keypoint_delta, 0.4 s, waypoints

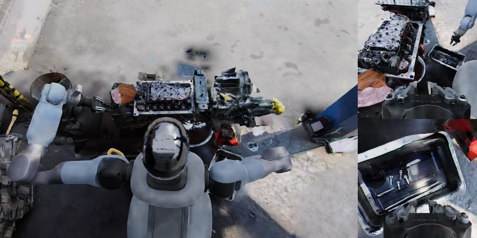R 418 1591 385, 17 97 17, 67 -24 70, 24. L -353 1039 593, 70 71 12, 16 0 -99, 23. Camera 1813, 1 89 46, 100 -1 0

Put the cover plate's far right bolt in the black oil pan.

done
